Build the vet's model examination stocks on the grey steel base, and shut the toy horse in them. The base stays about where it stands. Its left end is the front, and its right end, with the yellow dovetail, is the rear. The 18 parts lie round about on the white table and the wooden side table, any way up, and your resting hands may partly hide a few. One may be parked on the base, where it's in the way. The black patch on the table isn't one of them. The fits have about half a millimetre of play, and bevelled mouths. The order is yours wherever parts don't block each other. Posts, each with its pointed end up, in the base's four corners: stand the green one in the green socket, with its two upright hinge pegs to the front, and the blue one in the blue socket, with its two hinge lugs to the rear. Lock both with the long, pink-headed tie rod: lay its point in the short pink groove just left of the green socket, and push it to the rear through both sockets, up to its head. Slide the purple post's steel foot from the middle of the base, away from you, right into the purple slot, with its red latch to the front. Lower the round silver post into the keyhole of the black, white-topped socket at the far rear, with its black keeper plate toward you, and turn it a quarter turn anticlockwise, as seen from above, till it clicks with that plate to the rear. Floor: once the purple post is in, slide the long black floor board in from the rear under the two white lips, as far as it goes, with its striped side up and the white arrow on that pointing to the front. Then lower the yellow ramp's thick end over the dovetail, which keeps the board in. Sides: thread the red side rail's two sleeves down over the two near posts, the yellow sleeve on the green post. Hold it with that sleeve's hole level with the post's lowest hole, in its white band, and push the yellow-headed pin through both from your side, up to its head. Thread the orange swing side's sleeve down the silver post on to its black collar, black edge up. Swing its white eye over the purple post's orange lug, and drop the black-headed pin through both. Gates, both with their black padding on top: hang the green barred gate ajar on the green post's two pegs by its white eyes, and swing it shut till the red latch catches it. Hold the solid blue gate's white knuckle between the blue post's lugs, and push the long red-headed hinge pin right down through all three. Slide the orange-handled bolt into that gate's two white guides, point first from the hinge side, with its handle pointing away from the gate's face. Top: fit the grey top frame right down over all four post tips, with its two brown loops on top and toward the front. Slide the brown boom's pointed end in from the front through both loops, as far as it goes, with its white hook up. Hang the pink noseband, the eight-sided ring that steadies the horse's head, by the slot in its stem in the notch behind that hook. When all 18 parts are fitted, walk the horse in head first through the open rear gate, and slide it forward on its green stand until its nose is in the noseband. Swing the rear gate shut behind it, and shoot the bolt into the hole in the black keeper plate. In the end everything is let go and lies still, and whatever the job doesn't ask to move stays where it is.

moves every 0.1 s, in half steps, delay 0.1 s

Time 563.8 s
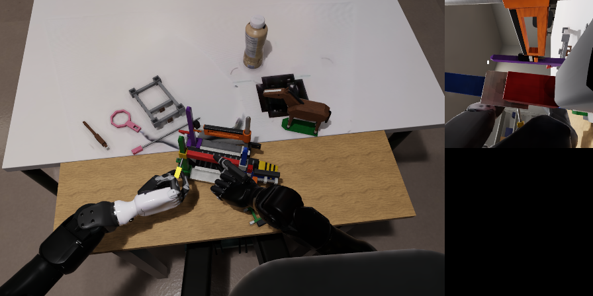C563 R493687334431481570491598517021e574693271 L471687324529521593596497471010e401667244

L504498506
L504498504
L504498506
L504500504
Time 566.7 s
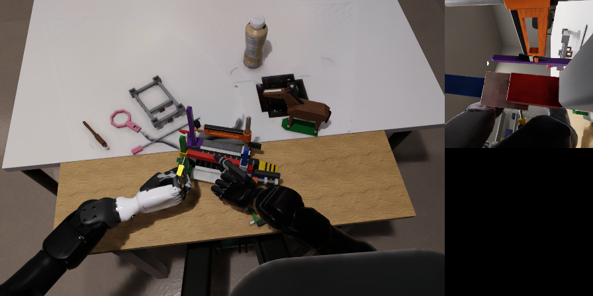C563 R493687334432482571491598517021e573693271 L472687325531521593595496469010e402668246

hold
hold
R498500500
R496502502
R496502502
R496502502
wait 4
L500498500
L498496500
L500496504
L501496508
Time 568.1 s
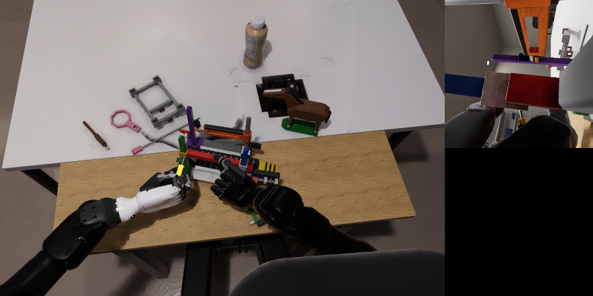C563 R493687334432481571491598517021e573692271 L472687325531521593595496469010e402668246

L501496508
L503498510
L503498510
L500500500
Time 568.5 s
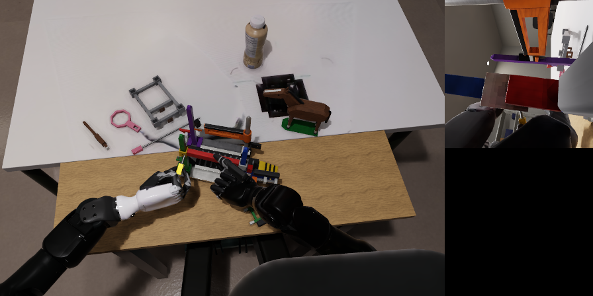C563 R493687334432481571491598517021e573692271 L472687326531521593595496469010e402668246

L500500500
hold
hold
hold
R500500500
R500498502
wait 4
L500498500
L500496500
L500496502
L502496506
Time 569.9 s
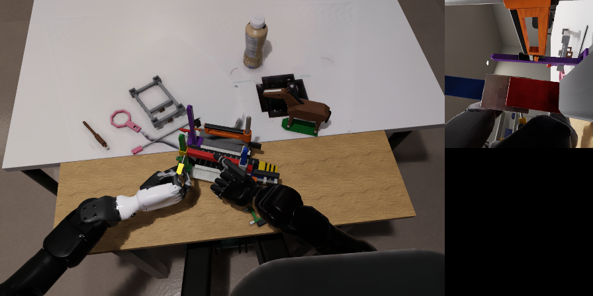C563 R493687334432482571491598517021e573692271 L472687326531521593595496469010e402668247

L501496508
L503496510
L503496510
L500500500
L500500500
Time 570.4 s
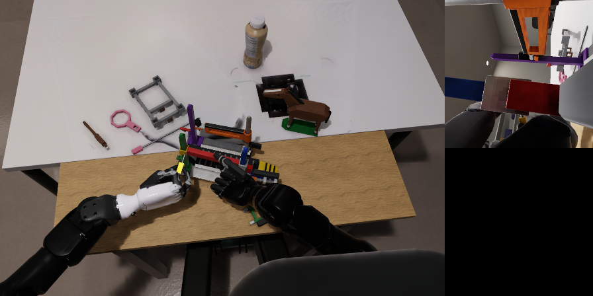C563 R493687335432482571491598517021e573692272 L472687326531521593595496469010e402668247

hold
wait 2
L498500494
L497500490
L497500490
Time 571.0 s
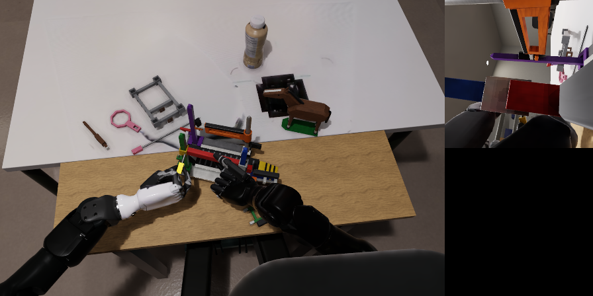C563 R493687334432482571491598517021e573692272 L472688326530521593595496470010e402668246

L497500486
L497500484
L497500484
L499500490
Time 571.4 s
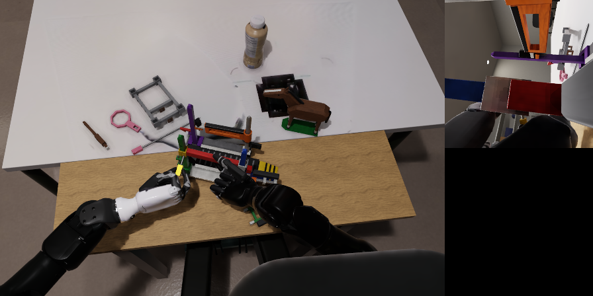C563 R492686334431481570491598517021e573692271 L472688325530521593595496470010e401668245

L500498494
L500498494
L500498494
L502498494
L502500496
L502502496
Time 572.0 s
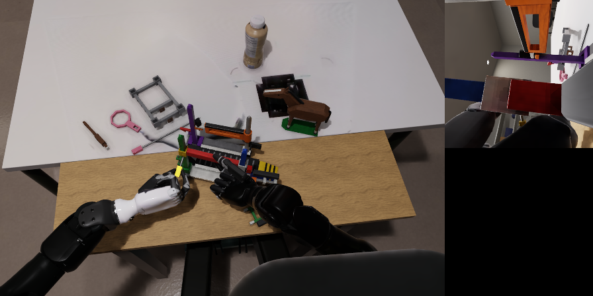C563 R493687334432482571491598517021e573692272 L471688324530521593595496470010e401668245

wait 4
R502502498
R502504498498500496490
R502504498498500494490
R502504500498500494490
R502504500
R504504500
R504504500
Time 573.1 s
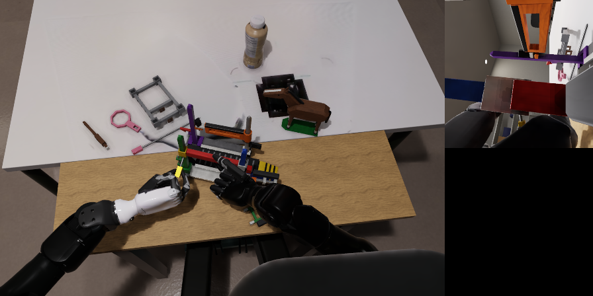C563 R492686334431483570492598516021e573692272 L471688324530521593595496470010e401668245

R504504500
R502504500
R502502500
hold
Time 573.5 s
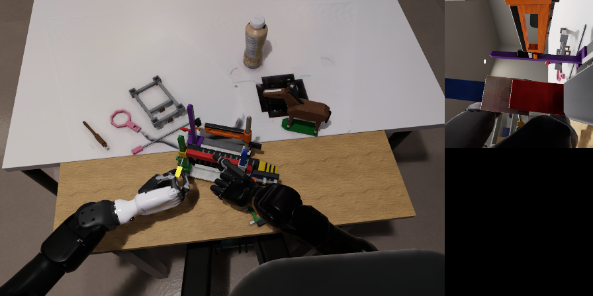C563 R492687334431484571493598516021e573692272 L471688324530521593595496470010e401668245

hold
hold
hold
R500502500500500498490
R500504500500500496490
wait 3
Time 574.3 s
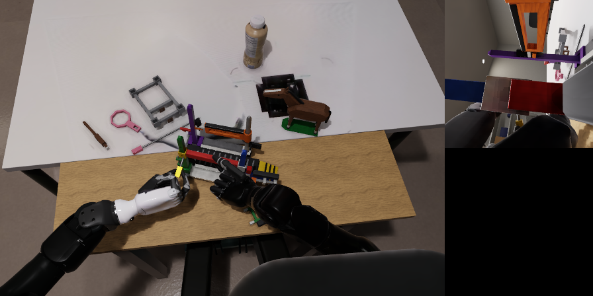C563 R492687334431485571495599516021e573691273 L471688324530521593595496470010e401668244

hold
L498502500
L496504498
R502504502 L494508498
R502506504 L492508495
R500504502 L494506498
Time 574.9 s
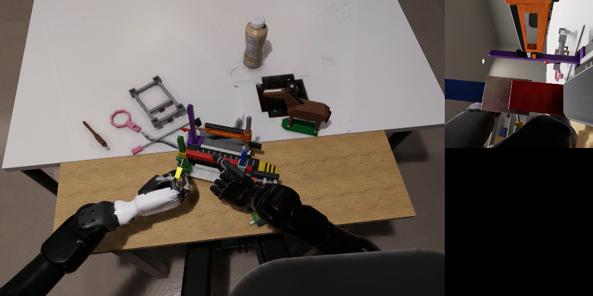C563 R492688334431485571495599516021e573691273 L471688323531520593595495470010e401668244

L496504500
hold
hold
L500500502
